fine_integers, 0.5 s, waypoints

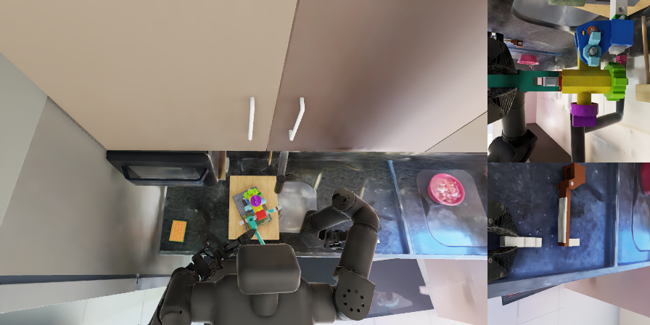R 215 -485 18, 0 -76 -65, -100 -2 2, 13. L 232 4 214, 54 -84 -2, 3 0 100, 16. Camera 77 58 1347, 39 -1 -92, 0 -100 1
21506,-48537,1774,17322,-16857,7779,1348,23206,417,21427,15321,4723,4231,1604

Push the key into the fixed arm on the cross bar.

21470,-48535,1760,17320,-16964,7686,0,24042,832,21344,15383,4850,4263,0
